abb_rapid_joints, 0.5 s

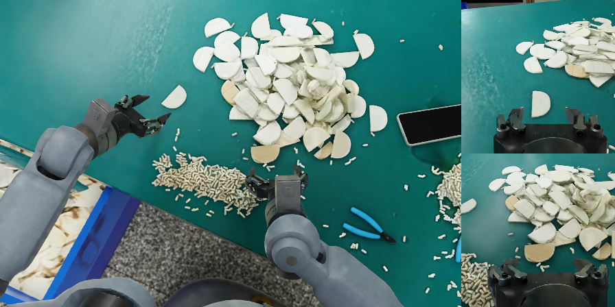R joints -28 74 -39 117 87 -41 79, 405 115 82, 58 31 -75, 46 -89 -1, 87. L joints 98 -41 -58 -111 -43 36 19, 431 421 70, 73 -19 -66, -26 -97 -1, 67. Camera 93 75 1179, 26 12 -96, 42 -91 0
T_ROB_R: MoveAbsJ [-28.3,73.8,-38.6,117.0,87.2,-41.4,79.3], vmax, fine, tool0;
T_ROB_R: g_MoveTo 87.3;
T_ROB_L: MoveAbsJ [97.5,-40.8,-58.3,-111.4,-42.7,35.8,18.7], vmax, fine, tool0;
T_ROB_L: g_MoveTo 66.9;

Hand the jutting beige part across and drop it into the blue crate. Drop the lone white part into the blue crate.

T_ROB_R: MoveAbsJ [-22.8,73.7,-44.5,112.2,89.3,-36.5,76.0], vmax, fine, tool0;
T_ROB_R: g_MoveTo 86.5;
T_ROB_L: MoveAbsJ [97.8,-36.4,-53.6,-108.3,-46.7,31.0,15.2], vmax, fine, tool0;
T_ROB_L: g_MoveTo 66.4;
